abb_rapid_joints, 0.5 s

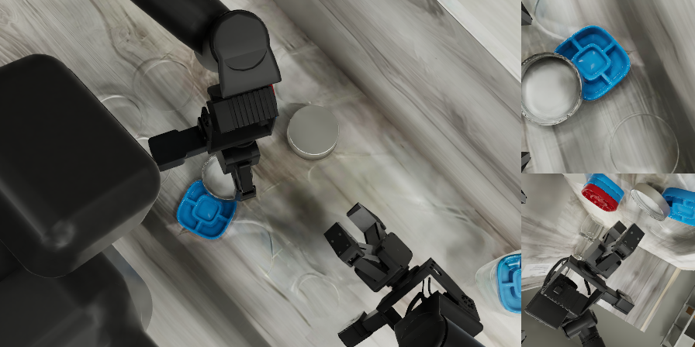R joints -20 -64 56 -92 95 -23 -64, 301 -167 197, -1 100 -1, -50 0 87, 107. L joints -63 22 -105 -89 -34 -37 -58, 242 4 62, -23 -8 -97, 35 92 -16, 107. Camera 145 -180 1201, 11 12 -99, 74 -68 0
T_ROB_R: MoveAbsJ [-19.7,-63.6,56.5,-92.0,94.8,-23.0,-63.9], vmax, fine, tool0;
T_ROB_R: g_MoveTo 106.5;
T_ROB_L: MoveAbsJ [-62.9,21.8,-104.7,-89.4,-33.5,-36.5,-58.3], vmax, fine, tool0;
T_ROB_L: g_MoveTo 106.6;

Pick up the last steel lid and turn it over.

T_ROB_R: g_MoveTo 106.6;
T_ROB_L: MoveAbsJ [-61.7,20.0,-105.4,-86.3,-33.9,-36.5,-57.7], vmax, fine, tool0;
